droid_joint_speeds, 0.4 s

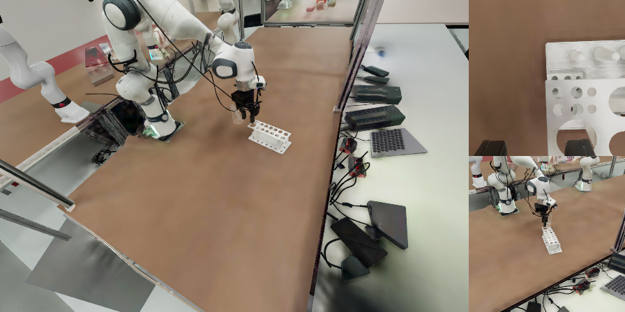R joints 7 14 6 -124 -2 137 -60, 545 138 129, 0 0 -100, 97 -22 0, 36. Camera 894 -574 752, -37 54 -76, 89 44 -12

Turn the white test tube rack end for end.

[0.00, 0.10, -0.01, -0.02, -0.02, 0.13, 0.01, 0.43]
